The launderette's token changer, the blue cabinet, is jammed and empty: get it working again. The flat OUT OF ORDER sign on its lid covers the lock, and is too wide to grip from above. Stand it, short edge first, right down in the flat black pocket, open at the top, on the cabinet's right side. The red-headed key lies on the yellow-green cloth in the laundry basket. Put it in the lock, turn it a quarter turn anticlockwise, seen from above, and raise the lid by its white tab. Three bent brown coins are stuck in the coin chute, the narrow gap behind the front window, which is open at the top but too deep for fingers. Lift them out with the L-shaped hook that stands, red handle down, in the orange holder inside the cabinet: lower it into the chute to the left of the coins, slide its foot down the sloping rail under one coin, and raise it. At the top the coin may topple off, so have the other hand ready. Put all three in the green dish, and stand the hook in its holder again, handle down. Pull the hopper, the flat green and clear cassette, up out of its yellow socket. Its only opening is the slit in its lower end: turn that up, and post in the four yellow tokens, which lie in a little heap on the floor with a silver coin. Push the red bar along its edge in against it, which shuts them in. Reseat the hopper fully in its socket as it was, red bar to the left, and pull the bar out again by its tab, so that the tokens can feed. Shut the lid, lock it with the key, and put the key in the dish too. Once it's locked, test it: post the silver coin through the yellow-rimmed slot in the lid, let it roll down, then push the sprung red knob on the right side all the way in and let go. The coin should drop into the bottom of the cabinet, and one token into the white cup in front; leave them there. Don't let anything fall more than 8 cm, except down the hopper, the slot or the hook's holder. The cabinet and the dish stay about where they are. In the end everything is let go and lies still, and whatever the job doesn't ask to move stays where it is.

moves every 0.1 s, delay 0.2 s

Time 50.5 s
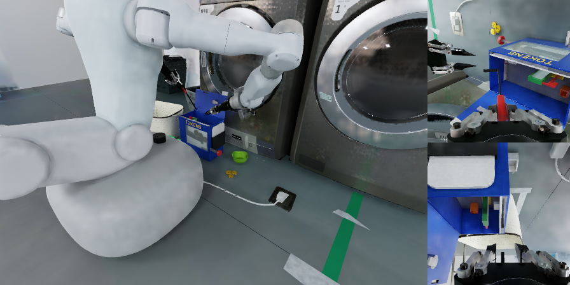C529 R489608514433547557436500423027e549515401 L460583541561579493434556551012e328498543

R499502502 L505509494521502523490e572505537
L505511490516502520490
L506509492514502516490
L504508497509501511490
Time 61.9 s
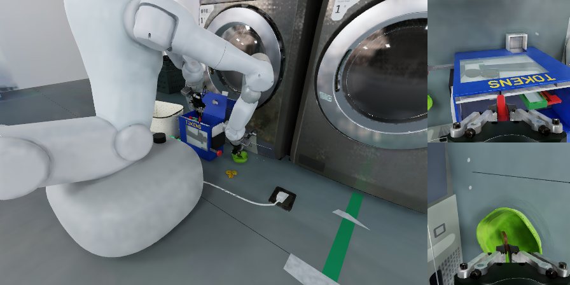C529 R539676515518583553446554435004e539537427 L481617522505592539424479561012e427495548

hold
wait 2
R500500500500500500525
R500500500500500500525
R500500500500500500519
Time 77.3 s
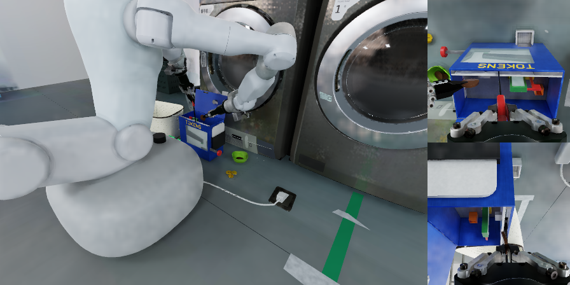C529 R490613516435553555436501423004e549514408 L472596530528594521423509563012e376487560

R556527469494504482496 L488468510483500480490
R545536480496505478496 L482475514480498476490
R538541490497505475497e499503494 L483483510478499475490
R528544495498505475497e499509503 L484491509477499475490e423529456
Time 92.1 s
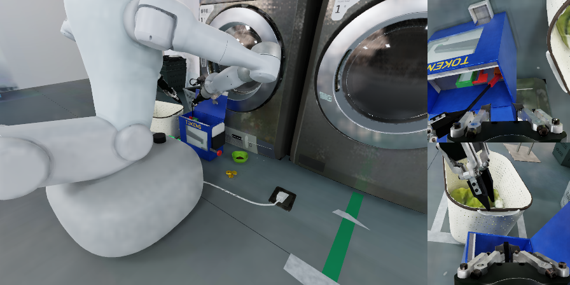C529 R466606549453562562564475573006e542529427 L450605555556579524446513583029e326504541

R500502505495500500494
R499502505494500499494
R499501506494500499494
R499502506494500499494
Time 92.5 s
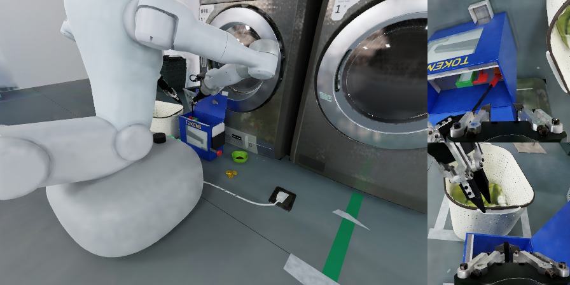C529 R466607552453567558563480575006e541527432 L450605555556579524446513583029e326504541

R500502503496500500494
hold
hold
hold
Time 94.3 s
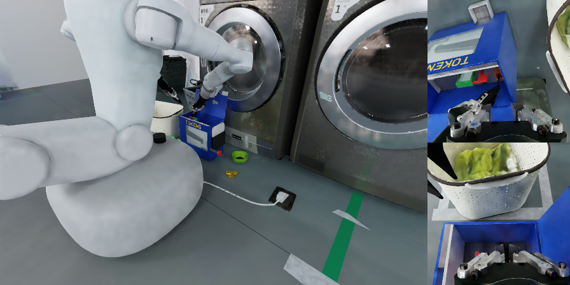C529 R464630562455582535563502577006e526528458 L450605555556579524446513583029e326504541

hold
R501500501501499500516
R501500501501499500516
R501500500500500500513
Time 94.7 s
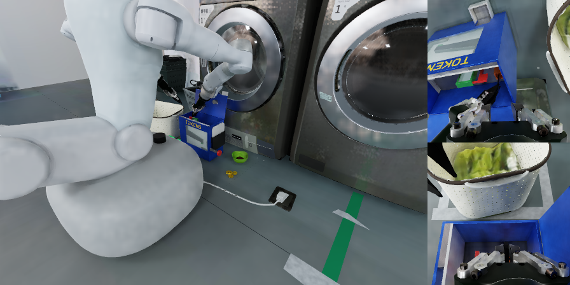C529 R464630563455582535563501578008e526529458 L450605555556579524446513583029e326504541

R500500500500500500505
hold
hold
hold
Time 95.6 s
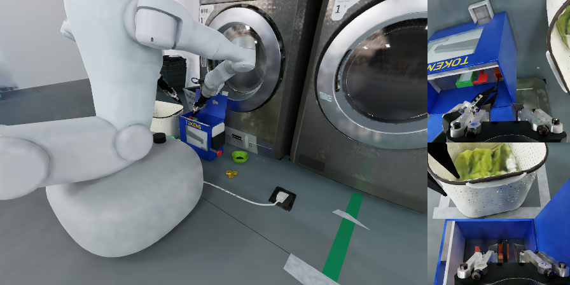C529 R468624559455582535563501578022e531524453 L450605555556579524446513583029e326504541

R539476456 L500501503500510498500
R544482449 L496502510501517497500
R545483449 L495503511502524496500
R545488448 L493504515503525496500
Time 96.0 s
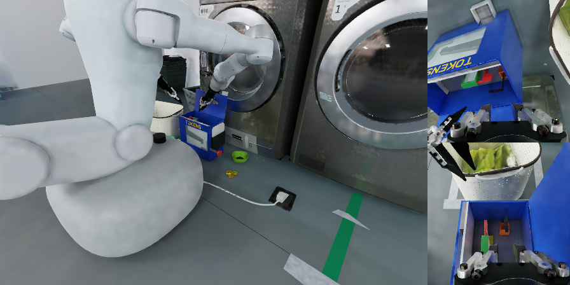C529 R483612544455582536563501578022e542515437 L452605554562577514462515591029e324503540

R545493447 L494505515502525496500
R543504445 L497506514502525495500
R542511446 L500507512503525494500
R540519445 L509516502502523493500
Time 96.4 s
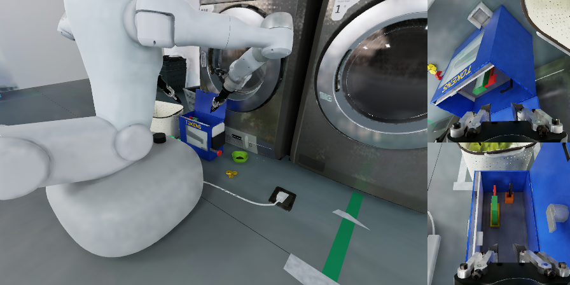C529 R501609524455582536562500578022e549509416 L451606557569572489501513599029e326503542

R539523446499500499500 L518524494501522491500
R533529448500493494500 L521530486501523490500e540531520
R530532451501486489500e497505473 L520532488501522490500e543535516
R519529461502481486500e498506483 L521528490501519490500
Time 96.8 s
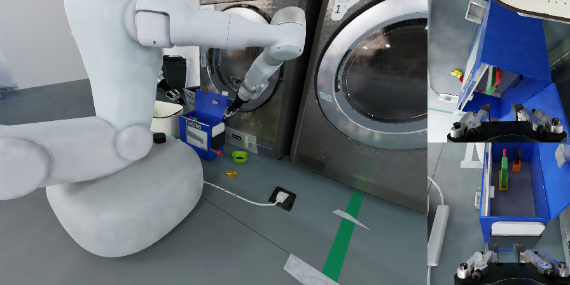C529 R516618504456583534558497581022e550508401 L458613553570562466538508592029e339510549

R512525473503480485500 L520525492502518492500
R503521482504478485500 L512519496501512495500
R500521482503478485500 L508512500501507497500
R497520485503478485500 L501507502501503499500
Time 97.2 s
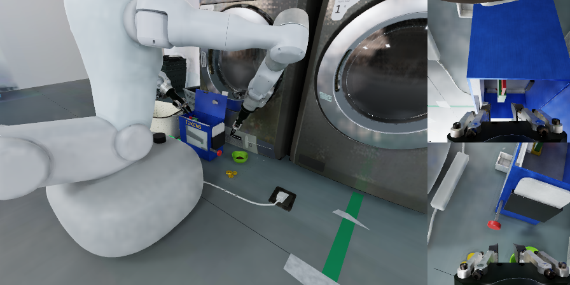C529 R523629491467591527529483594022e549509396 L467621547567554448561500579029e354521554

R495519487503478485500 L500503501
R493519488503477486500 Le496506497
R493518489503477486500 Le496507497
R493518489503478485500
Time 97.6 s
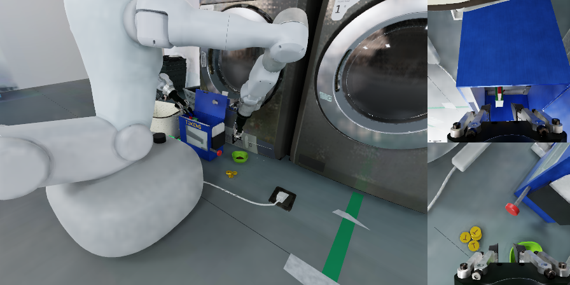C529 R524637486481595523492475597022e549509397 L467623548566554447563499578029e358524554

R492518490503478485500e499508504 L498500501
R491519490503477485500e499509504
R492519490503478486500
R492518490503478486500
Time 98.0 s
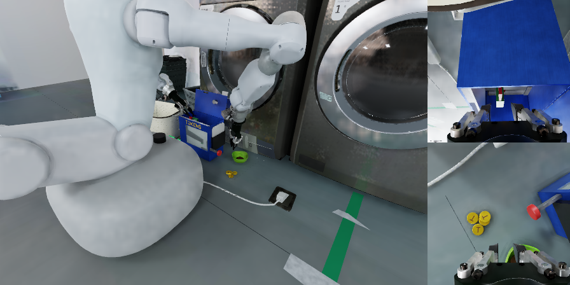C529 R524645482497597525455476586022e549510400 L467623548566554447563499578029e357525553

R492519488503478485500
R491520488502478485500
R491520488502478485500
R492520488502478485500 Le497506497
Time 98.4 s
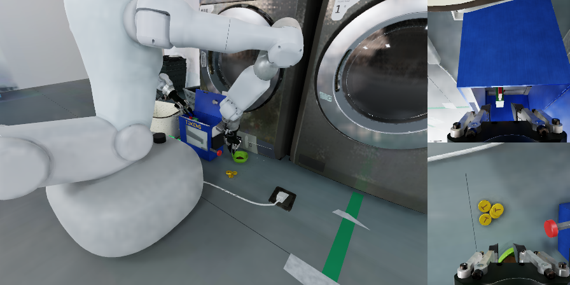C529 R523652479511594532426486566022e549513404 L467623548566554447563499578029e357525553

R492521486502478486500 Le497506497
R493518488502480488500e497514510
R497516489501484489500e497514508
R498511493501489492500
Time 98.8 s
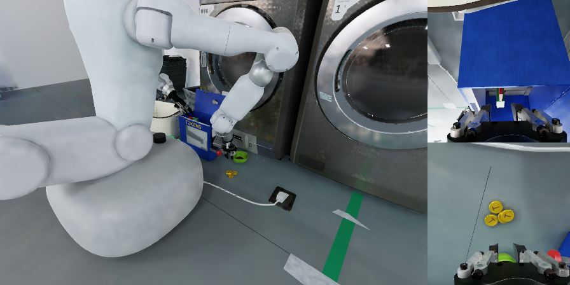C529 R521659475519589541408501539022e548517410 L467623548566554447563499578029e356526553

R498509495501492494500
R499505497500496497500
R499503497
hold
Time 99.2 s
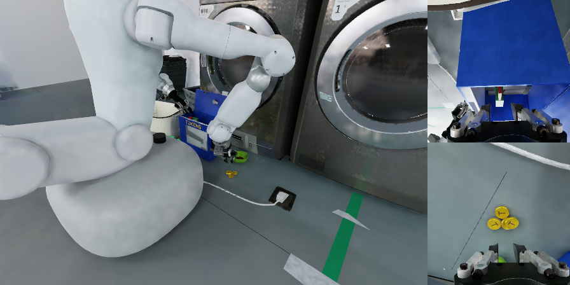C529 R521662473521587545404509527022e547521412 L467623548566554447563499578029e356526553

hold
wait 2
R502502501498504502514 L504505496
R504504502496508504514 L509508492
R507505508493514507510 L514511487
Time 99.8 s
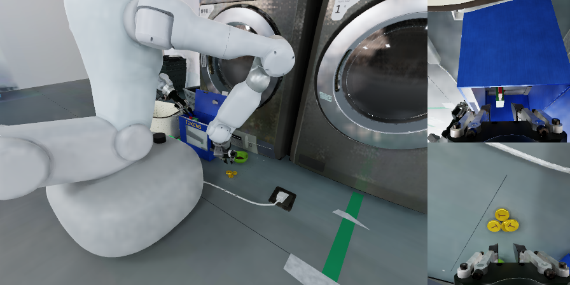C529 R521663472521588542405509529026e547521413 L467624548566554447563499578029e357527553

R509507510491519510500 L515512486
R511506516491521511500 L512512487
R512507514491521511500 L510510490
R512508514491521510500 L505506495
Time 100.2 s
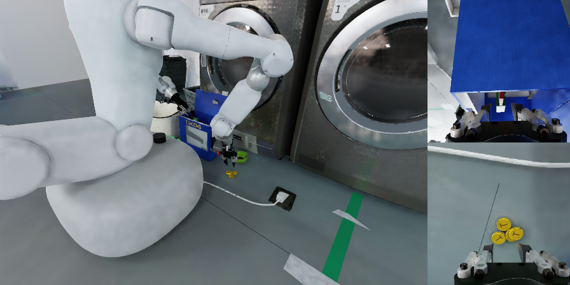C529 R523666473517596524415502552036e547522415 L473628543566554447563499578029e360529552

R512509512490521510500 L502503498e500507497
R511507512491519509500 Le498506497
R512506512493516508500
R508505508495511505500
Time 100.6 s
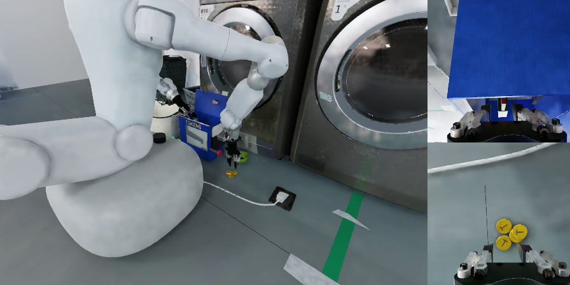C529 R526670477506600505434500575036e545524419 L474629541566554447563499578029e361531552

R507503505497507503500
R502502502498503502500
R502501501
hold
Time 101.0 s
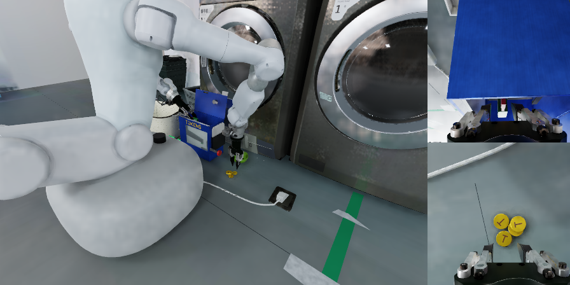C529 R529671479500600499443501582036e544526422 L474629542566554447563499578029e360532552

hold
hold
hold
L500500500499500500471
L500500500499500500471
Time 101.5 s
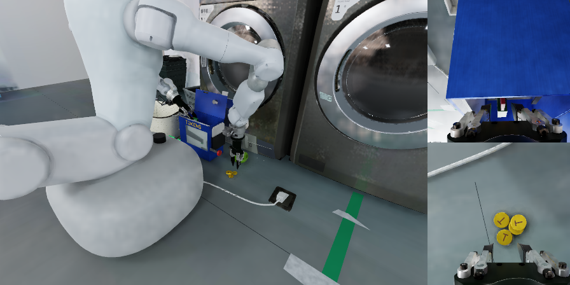C529 R529671479500600499443501582036e544526423 L474629542566554447563499578029e361532552

L500500500500500500482
L500500499500500500488
L499500499500500500488
L499500500500500500488
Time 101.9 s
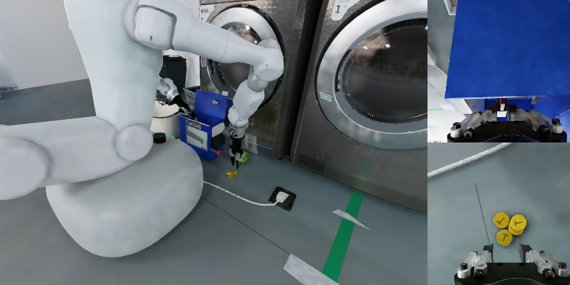C529 R529671479500600499443501582036e544526423 L474629542566554447563500578013e360531552

L499488500
L499476500
L500459500
L501450499
L501438499
L502432498
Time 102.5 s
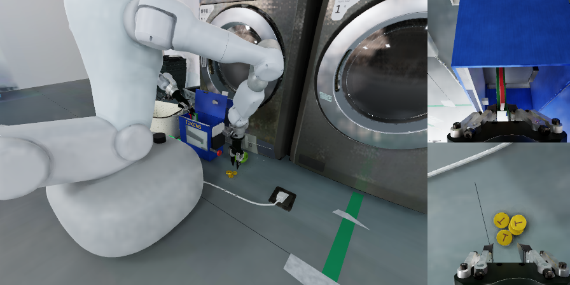C529 R529671479500600499443501582036e544526423 L473616542566554447563500578013e355525552

L505437497495496501490
L507446494490492503490e482490495
L509471491482485508490e487501494
L513488490476479510490
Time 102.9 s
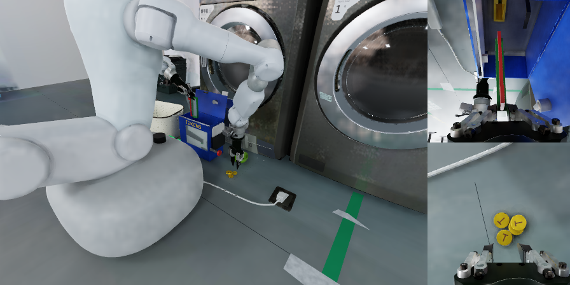C529 R529671479500600499443501582036e544526423 L475592541567552448557508582013e347518552

L512501487473479512490
L512501488472480512490
L513500489472481511490
L513500488471481510490
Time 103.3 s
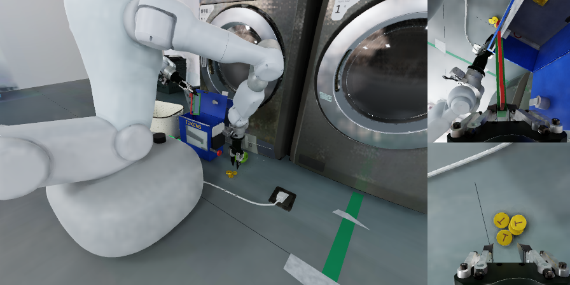C529 R529671479500600499443501582036e544526423 L481589538576544452525548584013e344520550

L513501487470482510490
L513502486469484510490
L514502487469485509490
L514502488468485508490e501518494
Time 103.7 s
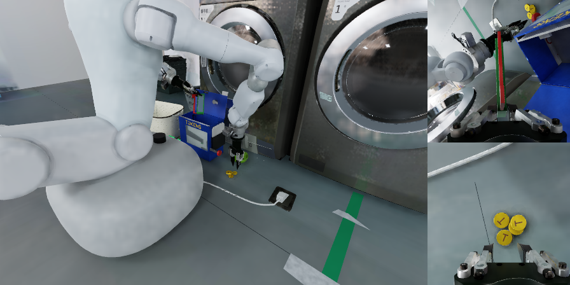C529 R529671479500600499443501582036e544526423 L486589533583534456495583556013e343524548

L513503488468486508490e501518493
L513503487467486508490
L514503488466487507490
L513505487466489506490
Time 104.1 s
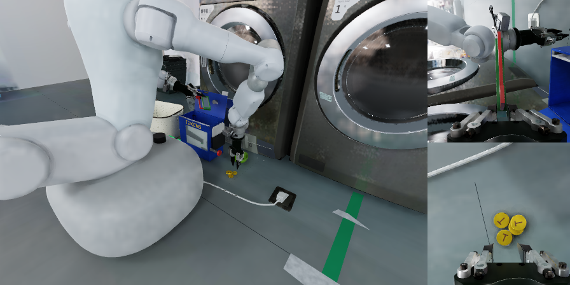C529 R529671479500600499443501582036e544526423 L492589530589524462477597508013e344531546

L513507488466490506490
L512508488466490506490
L513509487465491505490
L513511487464492504490
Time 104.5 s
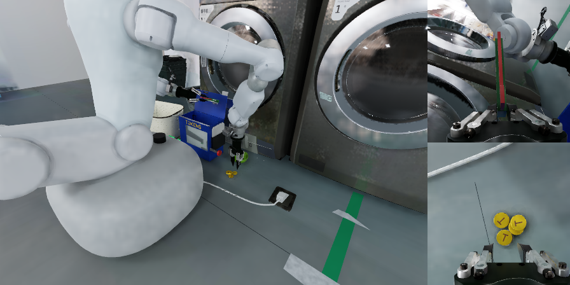C529 R529671479500600499443501582036e544526423 L498590526594513468473585455013e348537544

L513513488464494503490
L512514489464495503490e511529485
L513515490464495502490e510530481
L513513491464494501490
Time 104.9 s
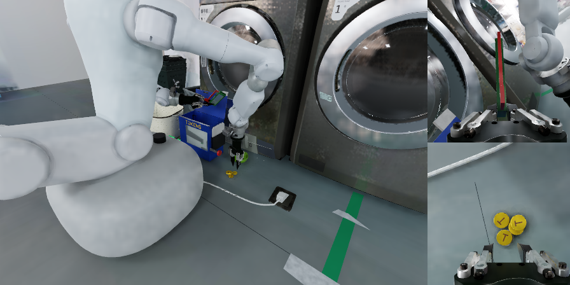C529 R529671479500600499443501582036e544526423 L504595521596501473476547415013e353546540

L513514491466496501490
L512516490467498500490
L509515493474499500490e509528475
L507513494480499500490e504526472
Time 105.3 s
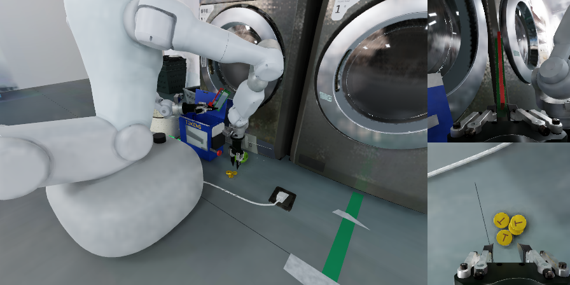C529 R529671479500600499443501582036e544526423 L509599518598489482482498402013e358557533

L505507501485498499490
L505505500490499499490
L503502501495499500490
Le498505492
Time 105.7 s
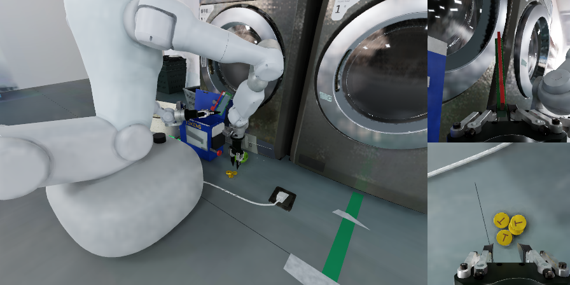C529 R529671479500600499443501582036e544526423 L512603516598485486482475405013e360565526

Le498504494
hold
L501498499
L501498499
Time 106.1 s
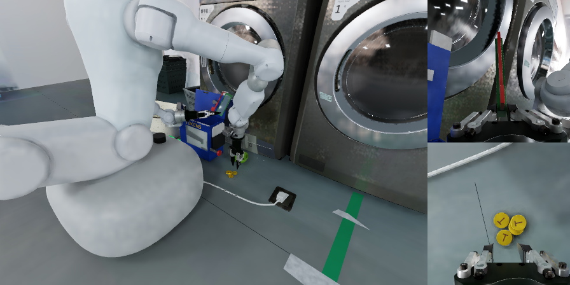C529 R529671479500600499443501582036e544527423 L512604516598486487483473405013e360566524

L501498499
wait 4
R500508500
R500515500
R500520500
R502520501
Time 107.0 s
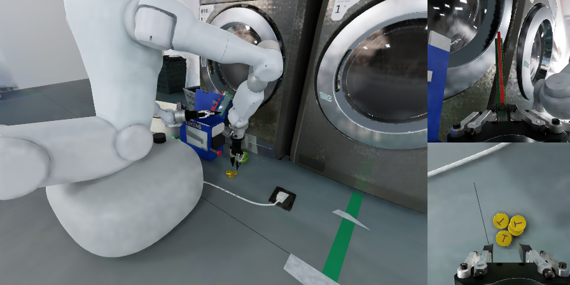C529 R528674479500600499443501582036e543528424 L512604516598485487483473405013e360566524

R502516500
R502511500
R502505500
R502502499
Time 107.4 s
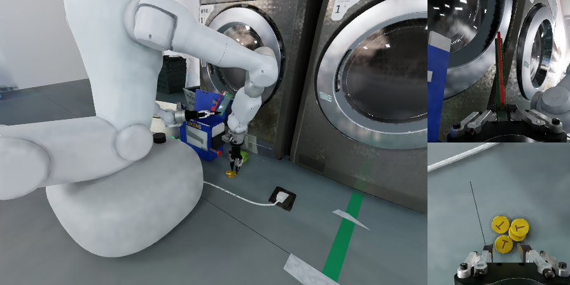C529 R528680479500600499443501582036e541532426 L512604516598485487483473405013e360566524

R502501499
hold
hold
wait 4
R500500500500500500495
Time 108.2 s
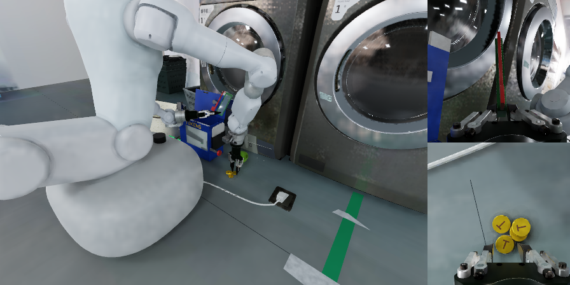C529 R528681479500600499443501582036e541533426 L512604516598485487483474405013e360566524

R500500500500500500495
R500500500500500500490
R500500500500500500490
R500500500500500500490
R500500500500500500490
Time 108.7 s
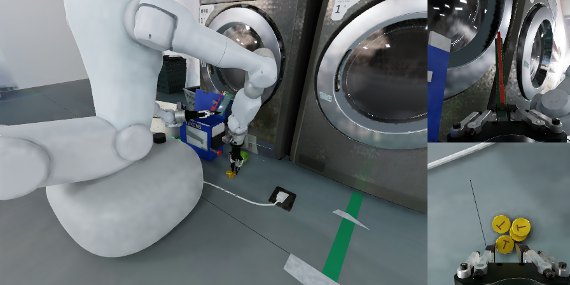C529 R528681479500600499443501582028e541533426 L512604516598485487483474405013e360566524

R500500500500500500495
R500500500500500500495
R500490500501500499495
R500481500502499499505
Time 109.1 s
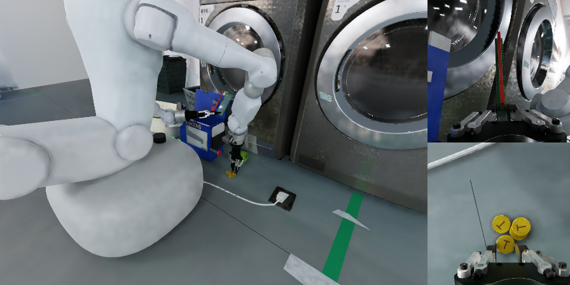C529 R528681479500600499443501582027e541532425 L512604516598485487483474405013e360566524

R498478502509493494500
R497480502515487489500
R488484496516484490500
R489485496517484489500
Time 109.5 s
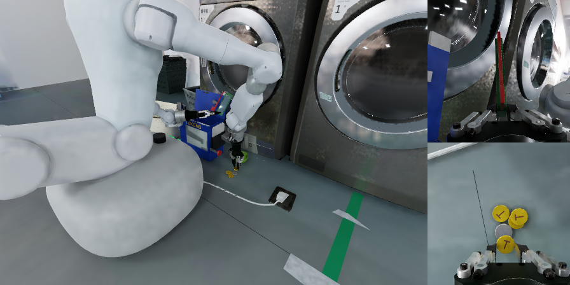C529 R530674481510599512435497576027e544528420 L512604516598485487483474405013e360566524

R491487496515487490500
R491490495512489493500
R494494497508493495500
R496497497504496497500
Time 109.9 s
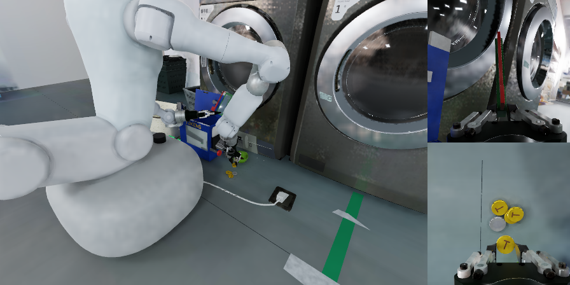C529 R527668481519591537420493559027e546525413 L512604516598485487483474405013e360566524

R497498499502498499500
Re500501494
hold
hold
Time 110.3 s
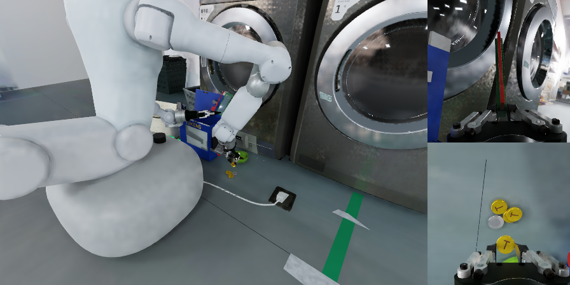C529 R527668480520589542417493556027e546526411 L512604516598485487483474405013e360566524

R499498502
hold
hold
hold
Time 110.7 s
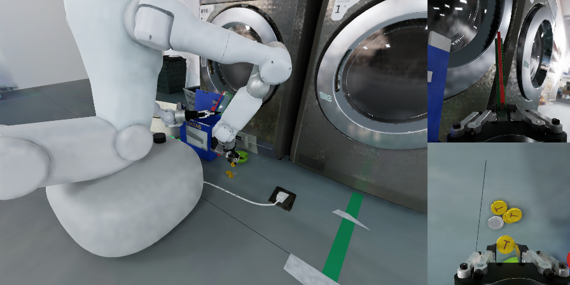C529 R526668480520589542417492556027e546525409 L512604516598485487483474405013e360566524

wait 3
R499489498502499500500
R498477497505499500500
R496456494509500499500
R493441491511499499500
R491435491512499501500
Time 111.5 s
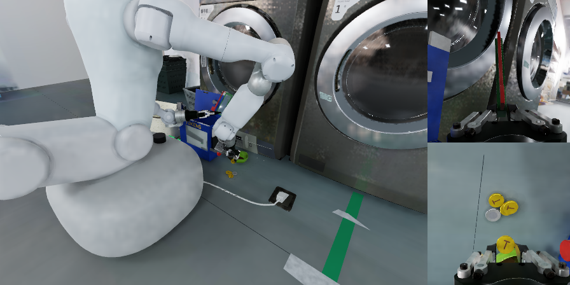C529 R526657481521585549417489554027e547520402 L512604516598485487483474405013e360566524

R493435491512500501500e493471436
R495435499513500500500e488477438
R498433507514500500500
R500434520514499500500
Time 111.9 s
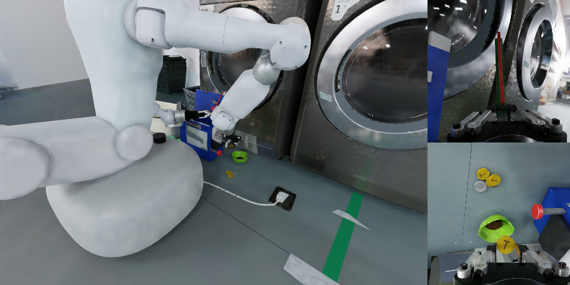C529 R523631479519575564415480550027e546509383 L512604516598485487483474405013e360566524

R501438525514500500500
R502440533514499499500
R503441536514499499500
R503441538514499499500e495499491
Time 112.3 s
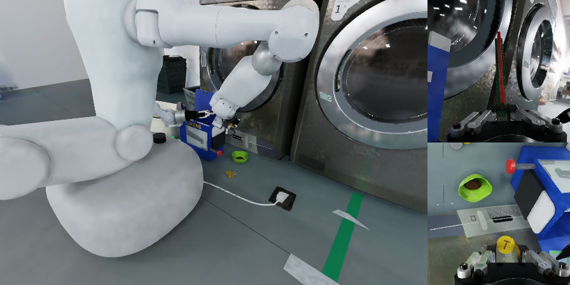C529 R523606489519561577415471543027e542503369 L512604516598485487483474405013e360566524

R503441537514499499500e497501494
R503441538514498499500
R503441539515498499500
R504459542514499499500
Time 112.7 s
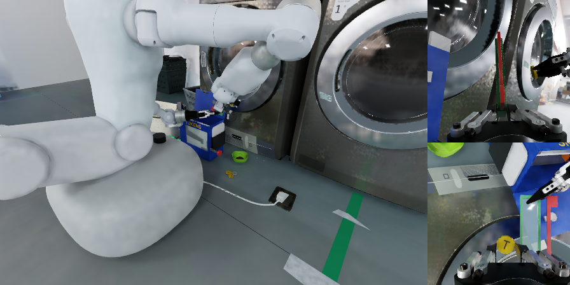C529 R524582504518544588414464536027e542503368 L512604516598485487483474405013e360566524

R504476545512498499500
R504493535507498499500
R504499523504499499500e505514517
R501502511e501512505
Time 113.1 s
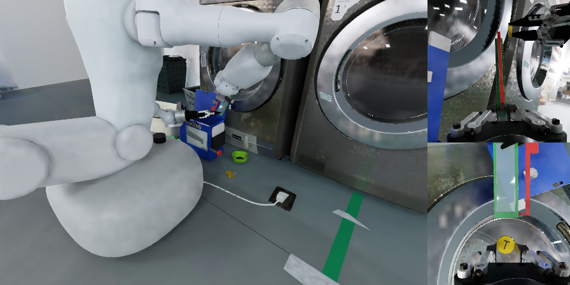C529 R526570520517528594413459528027e545504375 L512604516598485487483474405013e360566524

R502499505
R501498502
hold
hold
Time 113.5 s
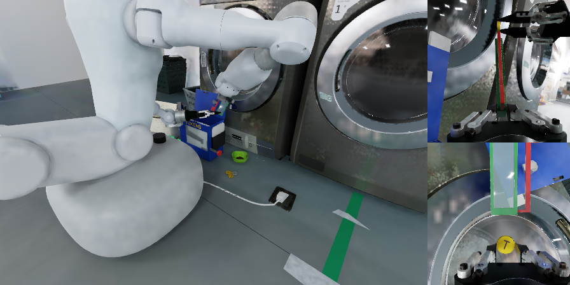C529 R526570523516527595413459527027e546506378 L512604516598485487483474405013e360566524

R499504500497498501500
R498506499493497502500
R501501500496498501500
R499500500496498501500
R497506499493497502500
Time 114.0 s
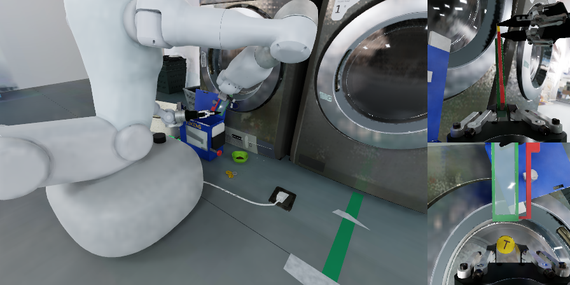C529 R525572523513533594413459526027e546505377 L512604516598485487483474405013e360566524

R499501500496498501500
R499501500496498501500
R497505499494497502500
R499502501496498501500
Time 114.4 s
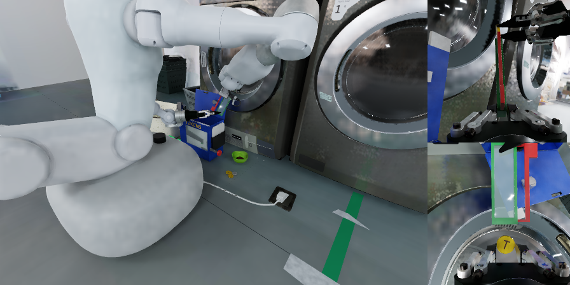C529 R524575522508542591413459527027e545504377 L512604516598485487483474405013e360566524

R500503500496498501500
R499505500495498501500
R500502501497498501500
R499503500
